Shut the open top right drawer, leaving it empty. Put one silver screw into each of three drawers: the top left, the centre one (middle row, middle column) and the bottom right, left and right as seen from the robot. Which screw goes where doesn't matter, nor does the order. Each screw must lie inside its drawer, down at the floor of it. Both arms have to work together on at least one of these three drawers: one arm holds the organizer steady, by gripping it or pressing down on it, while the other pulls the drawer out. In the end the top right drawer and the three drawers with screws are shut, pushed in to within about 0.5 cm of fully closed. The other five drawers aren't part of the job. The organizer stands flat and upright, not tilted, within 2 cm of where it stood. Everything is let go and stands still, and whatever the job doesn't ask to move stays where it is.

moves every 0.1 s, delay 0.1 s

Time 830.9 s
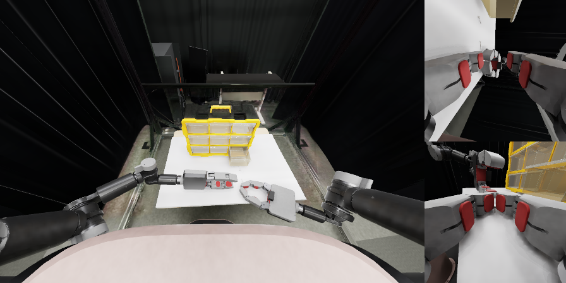C548 R545665310408506538538501592009e608606272 L535655314599515503515401501062e398611272 E500548

R498500501
R498499500500498500500
R499500500
hold
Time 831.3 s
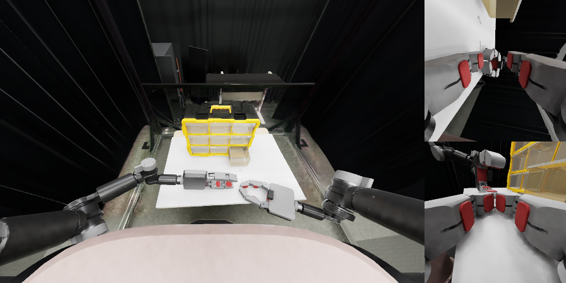C548 R544664310407506536536501593009e609606272 L535655314599515503515401501062e398611272 E500548

hold
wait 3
R499497501 L500500501
R498494501 L500501500
R497493501 L500502500
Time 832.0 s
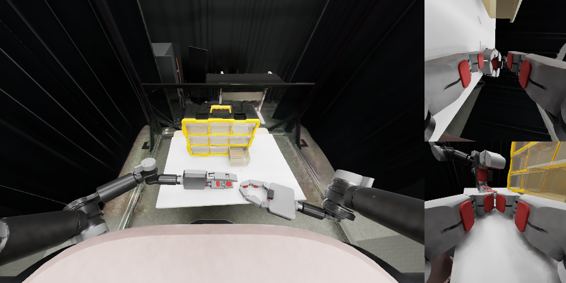C548 R544664310407506535535501594009e608605273 L535655314599515503514401501062e398611272 E500548

R497492501500500501500 L500503500
R498492501 L500502500
R498493501 L500502500
R497493502501500501500
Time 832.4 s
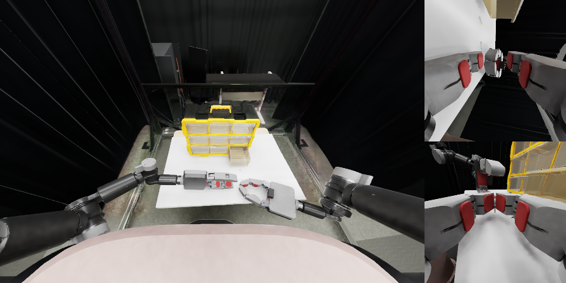C548 R543661310407505535535501594009e606604275 L535656314599514503514401501062e399611272 E500548

R497493501
R497494501
R496495502
R495496502
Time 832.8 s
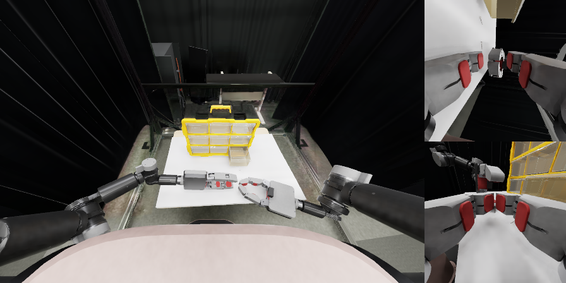C548 R542658311407504535535501594009e604603276 L535656314599514503514401501062e399611272 E500548

R494497501
R494498501
R493499502
R492500502
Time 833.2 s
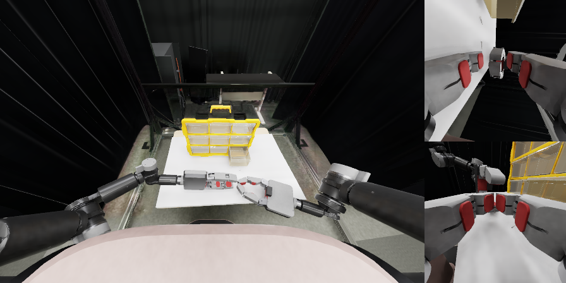C548 R539657312406504535535501594009e602602277 L535656314599514503514401501062e399611272 E500548

R493500502
R496500501
R496500501
R495500501
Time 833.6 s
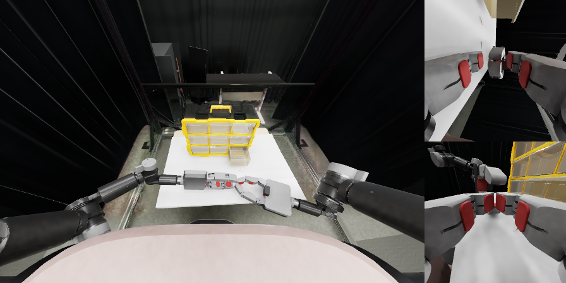C548 R537657312406504535535501594009e600601278 L535656314599514503514401501062e399611272 E500548

R495499501
R495499501
R495500501
R496500501
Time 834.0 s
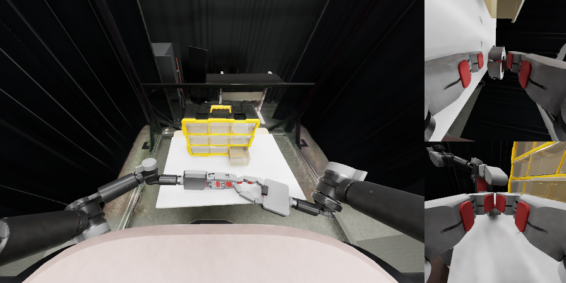C548 R535657313406504535535501594009e599601278 L535656314599514503514401501062e399611272 E500548

R497500501
R497500501
R497500501
R497500501
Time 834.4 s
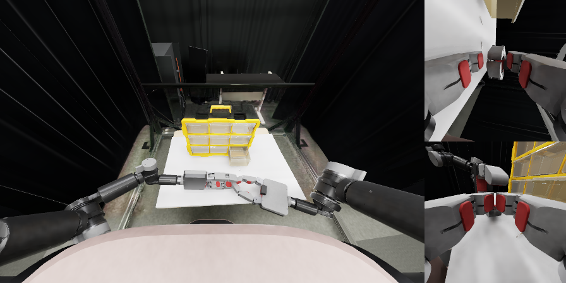C548 R534657313406504535535501594009e598601278 L535656314599514503514401501062e399611272 E500548

R497500500
R497500500
R498500500
R498500501
